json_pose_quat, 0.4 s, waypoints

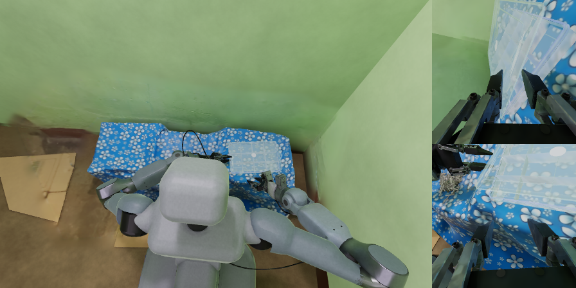R 301 -232 128, 50 50 -70, 49 -84 -25, 50. L 424 -105 109, 28 -93 -24, -33 15 -93, 26. Camera -127 -49 1235, 49 2 -87, 9 -100 3
{"right": {"position": [0.301, -0.232, 0.128], "rotation": [0.209, -0.901, -0.197, -0.324], "gripper": 0.050}, "left": {"position": [0.424, -0.105, 0.109], "rotation": [0.006, -0.220, 0.757, -0.615], "gripper": 0.026}}

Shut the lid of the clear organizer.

{"right": {"rotation": [0.209, -0.901, -0.197, -0.325], "gripper": 0.051}, "left": {"position": [0.422, -0.093, 0.089], "rotation": [0.034, -0.177, 0.769, -0.613]}}
